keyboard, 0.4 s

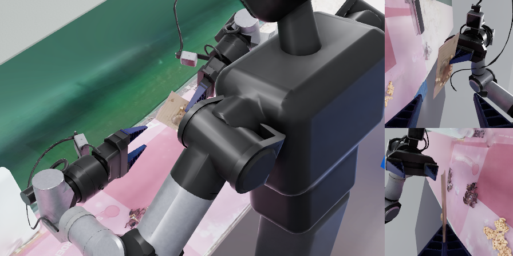R -13 977 1043, -64 30 -71, -1 92 40, 1. L -120 965 929, 59 11 80, 10 -99 6, 61. Camera 1162, 0 71 71, 100 0 0

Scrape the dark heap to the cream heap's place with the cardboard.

R> a9 r10 w10 k21 e13 j2 x1 L> d24 f1 w35 i3 q2 l4 x15
